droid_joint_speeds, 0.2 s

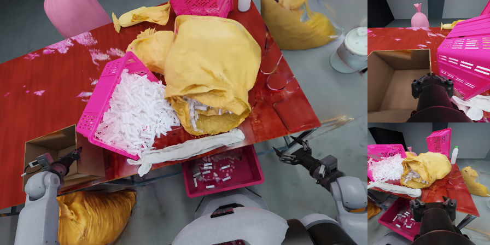R joints -116 72 70 136 25 -32 -38, 304 -316 152, 79 25 -56, 29 -96 -3, 90. L joints 157 -4 -115 -85 -85 37 6, 523 620 207, 66 3 -75, 4 -100 0, 6. Camera 158 -30 1056, 37 12 -92, -22 -95 -21

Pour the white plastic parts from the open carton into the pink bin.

[0.00, 0.00, 0.00, 0.00, 0.00, 0.00, 0.00, 0.00, 0.03, 0.00, 0.04, -0.02, -0.03, -0.07, -0.04, 1.00]
